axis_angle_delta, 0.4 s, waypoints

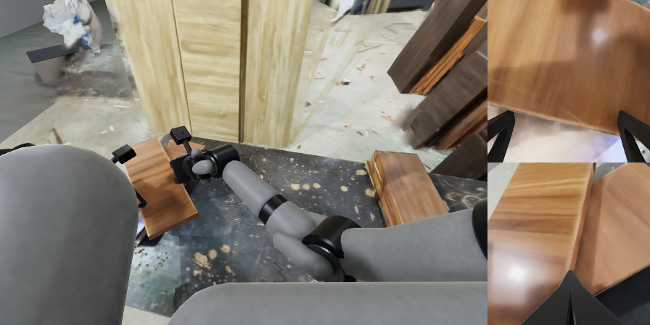R 552 262 81, 46 64 -61, 67 -71 -24, 0. L 453 358 81, 22 -50 -84, -69 -69 23, 89. Base. Camera 64 62 608, 70 0 -72, 0 -100 -1

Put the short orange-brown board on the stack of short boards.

right position: -0.3 0.7 -0.3; rotation: 0.80 0.34 0.49 1.8
left position: 0.8 -1.6 -0.1; rotation: -0.75 -0.47 -0.47 2.8; gripper: 8.9
base: 0.0 0.0 0.0
